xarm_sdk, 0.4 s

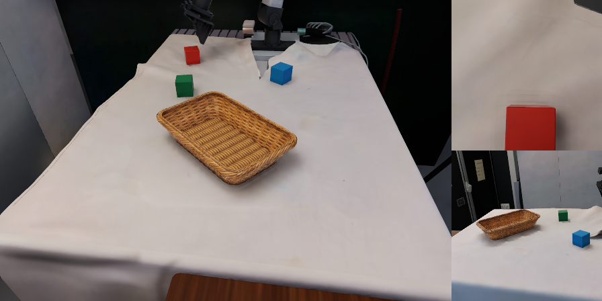R 127 -245 88, 17 -43 -89, -93 -37 0, 74. Camera 1209 17 453, -77 -14 -62, -15 99 -3
arm.set_servo_cartesian([126.5, -245.1, 88.4, 179.8, -27.7, -68.2])
arm.set_gripper_position(850)

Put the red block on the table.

arm.set_servo_cartesian([133.7, -268.4, 39.2, 180.0, -29.1, -68.7])
